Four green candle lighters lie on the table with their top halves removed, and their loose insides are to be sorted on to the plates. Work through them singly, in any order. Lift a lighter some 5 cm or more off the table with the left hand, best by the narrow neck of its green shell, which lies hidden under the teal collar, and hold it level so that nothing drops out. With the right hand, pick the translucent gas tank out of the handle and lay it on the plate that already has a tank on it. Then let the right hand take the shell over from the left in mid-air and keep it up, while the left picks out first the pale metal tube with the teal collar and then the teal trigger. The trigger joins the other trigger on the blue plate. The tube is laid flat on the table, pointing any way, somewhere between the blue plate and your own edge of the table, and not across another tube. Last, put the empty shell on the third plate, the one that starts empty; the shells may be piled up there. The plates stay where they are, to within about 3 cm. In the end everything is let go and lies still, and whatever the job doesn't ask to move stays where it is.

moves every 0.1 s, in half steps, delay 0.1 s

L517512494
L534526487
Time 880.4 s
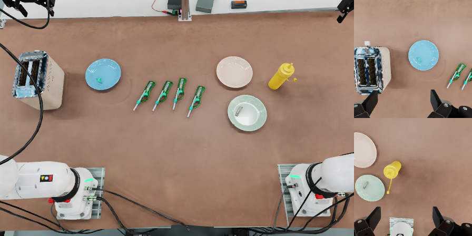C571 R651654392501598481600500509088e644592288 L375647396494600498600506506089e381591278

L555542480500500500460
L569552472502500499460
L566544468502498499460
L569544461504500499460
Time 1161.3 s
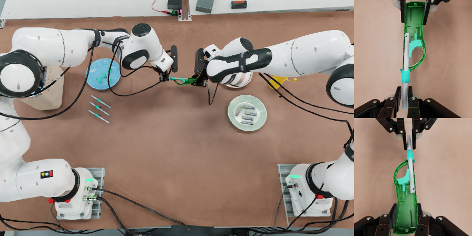C571 R516744384447585504507500600038e614617319 L482742387520598500504499400012e384624323

hold
hold
hold
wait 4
L498500499500500500491
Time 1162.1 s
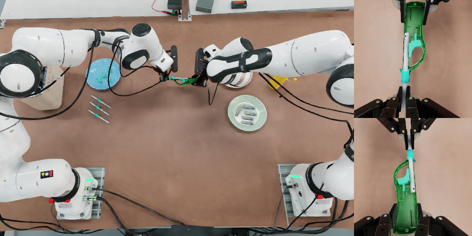C571 R516744384447585504507500600038e614617319 L482742387520598500503500400009e384624323

L498500499500500500491
L498500499500500500491
L498498499500500500492
L498498501500500500492
L498498501500500500492
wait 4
L494490500
L491480498
L475468492
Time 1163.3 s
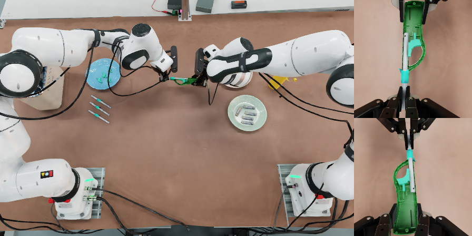C571 R516744384447585504507500600038e614617319 L482742387520598500503499400008e383623323

L461456485
L437452471
L419452459
L427462459
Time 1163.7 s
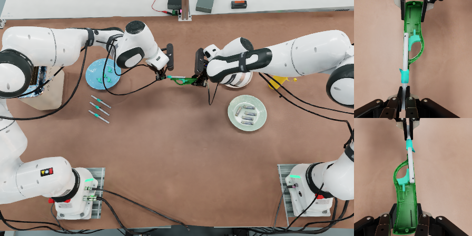C571 R516744384447585504507500600038e614617319 L477738386522598500503499400008e379620321

L424468454
L423474450
L419476445502502501492
L437480458
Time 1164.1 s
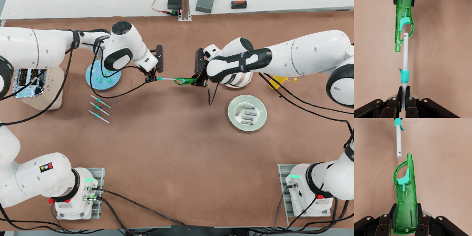C571 R516744384447585504507500600038e614617319 L466734381521598499503498400008e372613314

L434482459502506501492
L431484458502512501492
L424484454502514499492
L439486464504512499492
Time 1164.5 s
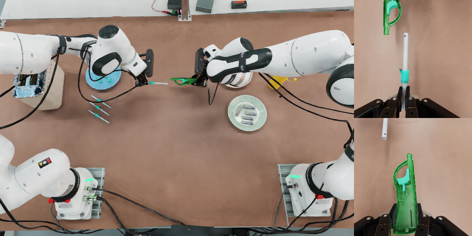C571 R516744384447585504507500600038e614617319 L456732374521598498498498400008e366608307

L435490463504512499492
L432492460504512499492
L426490455504514499492
L440490466504510501492
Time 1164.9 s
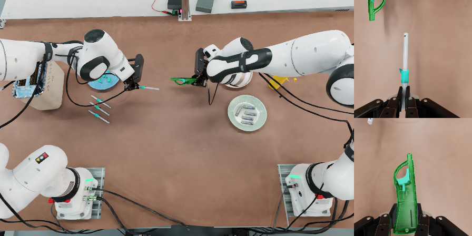C571 R516744384447585504507500600038e614617319 L445732368523597496491498400008e359605301

L436494467504512501492
L435498465504514501492
L428498461504516499492
L443498471502510499492
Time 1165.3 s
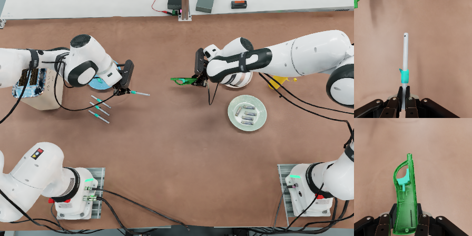C571 R516744384447585504507500600038e614617319 L435732362523597494484498401008e353603293

L439502471502510499492
L438504469504514499492
L433504464504516499492
L447500472504514499492
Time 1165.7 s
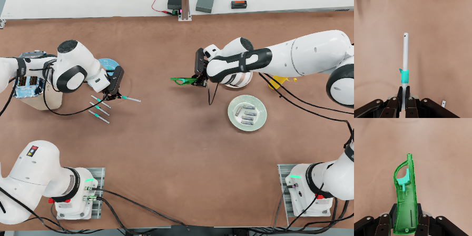C571 R516744384447585504507500600038e614617319 L424734356524597492478498402008e348602286

L443504471504514499492e450510459
L441506472503516497492e444518459
L437508465503518495492
L456500474500514494492
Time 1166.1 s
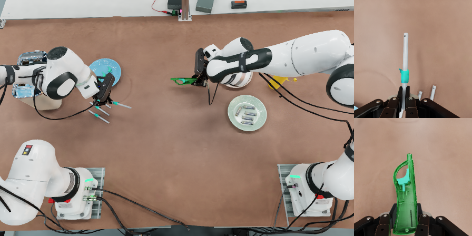C571 R516744384447585504507500600038e614617319 L413736350521597491471498404008e343601279

L456504472502514491492
L453506471502516491492
L444512467502518493492
L457508476502514493492
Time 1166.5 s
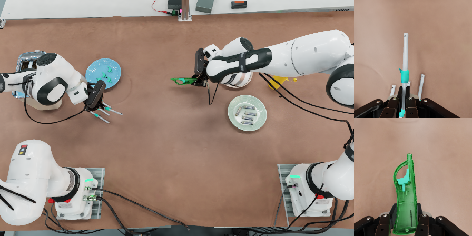C571 R516744384447585504507500600038e614617319 L403739344522597489465497406008e338603273

L455514477502514493492e445532463
L452522475502516493492e446534467
L445530471502518491492
L462522481502514491492
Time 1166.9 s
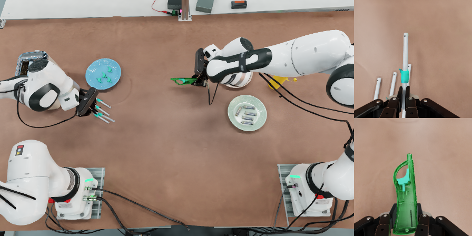C571 R516744384447585504507500600038e614617319 L393744338521597487457497410008e333605267

L462532483502510491492
L462542483502510493492
L468542488503508495492
L476548494503506495492
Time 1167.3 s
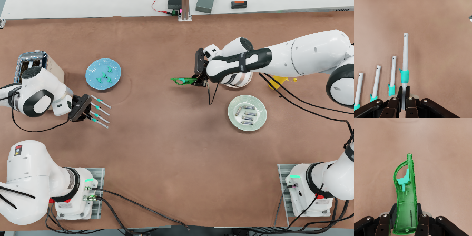C571 R516744384447585504507500600038e614617319 L386749334523596485453497412008e329607265

L485554500503504497492
L496552507503504497492
L503548512e475532546
L505530519e480526534
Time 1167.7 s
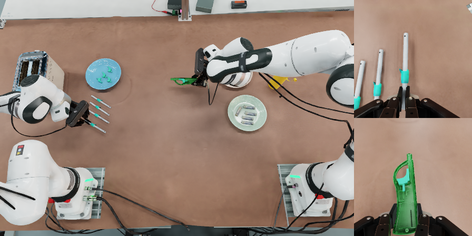C571 R516744384447585504507500600038e614617319 L382756330524596485452498412008e327609267

L505516526
L507506527504498499514
L505504526504498501511
L504504524504498501511
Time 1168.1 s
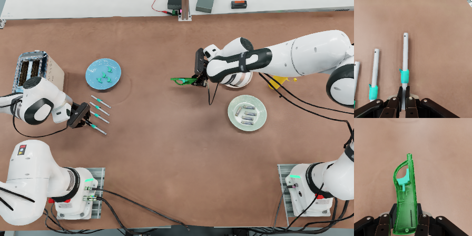C571 R516744384447585504507500600038e614617319 L382759330524596484450499413012e326611270

L504504524
L506502521
L506502515
L504500509
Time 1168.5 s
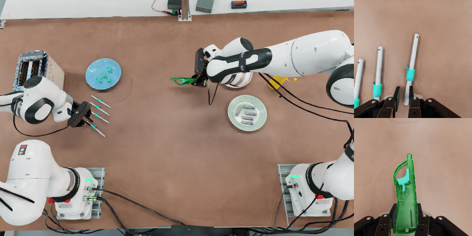C571 R516744384447585504507500600038e614617319 L383759332524596486451500413019e326612271

hold
hold
L497500497
L497500495
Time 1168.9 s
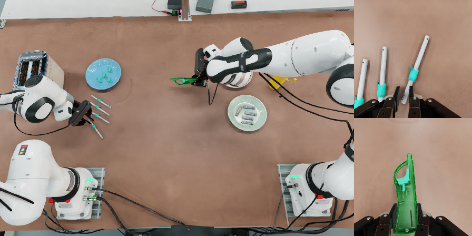C571 R516744384447585504507500600038e614617319 L383759333524596487451500413019e325612271

L497500497
L504478499
L513458503
L541434516498500501527
L566420524498498499527
L584426528497494497527
L588438529495492497515
